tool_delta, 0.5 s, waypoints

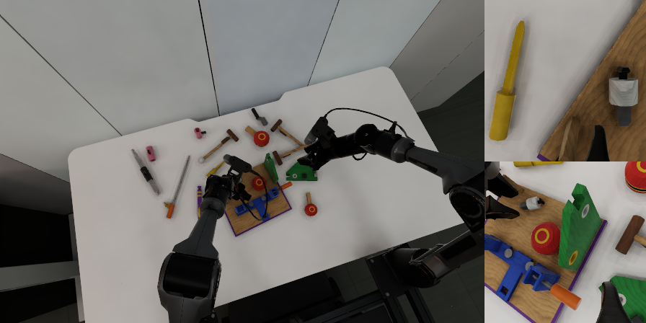R 198 766 266, -57 82 9, 54 29 79, 46. L -28 874 189, 12 97 21, 88 0 -48, 32. Camera 916, 0 95 31, 100 0 0

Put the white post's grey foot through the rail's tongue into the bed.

R500500500500500500499 L506500514499502500499
